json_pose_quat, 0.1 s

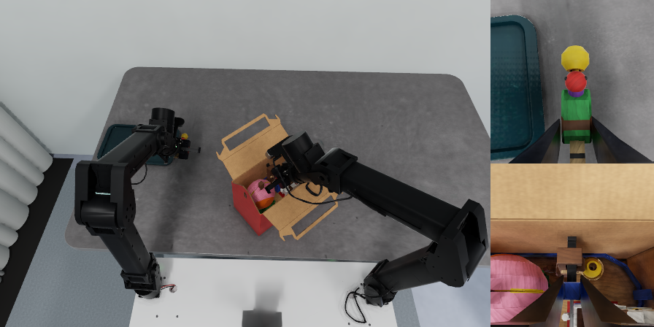R 289 -42 146, 45 37 -81, 64 -77 0, 12. L 411 272 64, 46 -7 -89, -15 -99 0, 23. Camera -137 34 872, 53 2 -85, 3 -100 -1
{"right": {"position": [0.289, -0.042, 0.146], "rotation": [0.103, -0.896, -0.322, -0.287], "gripper": 0.012}, "left": {"position": [0.411, 0.272, 0.064], "rotation": [0.016, 0.968, -0.073, 0.238], "gripper": 0.023}}

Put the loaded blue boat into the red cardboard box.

{"right": {"position": [0.285, -0.043, 0.133], "rotation": [0.099, -0.901, -0.327, -0.269], "gripper": 0.000}, "left": {"gripper": 0.011}}
